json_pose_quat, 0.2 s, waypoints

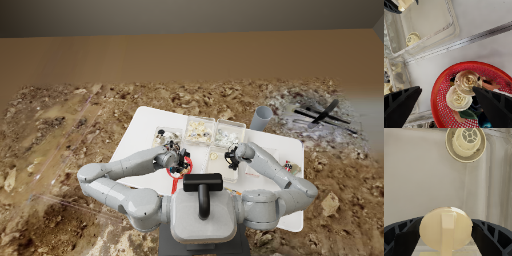R 359 -207 37, 14 24 -96, 98 -18 10, 58. L 319 77 144, 21 -39 -90, -78 48 -39, 67. Camera -121 20 1302, 50 1 -86, -1 -100 -2
{"right": {"position": [0.359, -0.207, 0.037], "rotation": [0.046, -0.757, -0.638, -0.133], "gripper": 0.058}, "left": {"position": [0.319, 0.077, 0.144], "rotation": [0.003, -0.457, 0.860, -0.226], "gripper": 0.067}}

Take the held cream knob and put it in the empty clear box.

{"right": {"position": [0.358, -0.206, 0.026], "rotation": [0.047, -0.757, -0.638, -0.131], "gripper": 0.047}, "left": {"position": [0.317, 0.077, 0.142], "rotation": [-0.001, -0.477, 0.859, -0.185]}}
